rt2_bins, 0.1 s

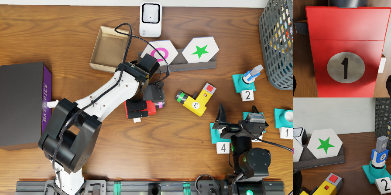R 243 -256 182, 100 -4 -8, -4 -100 -4, 98. L 299 59 59, 3 0 -100, -98 -17 -3, 95. Camera 26 34 900, 33 -2 -94, 0 -100 2

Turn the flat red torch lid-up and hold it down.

0 128 128 128 128 128 128 0 128 128 126 128 128 128 6
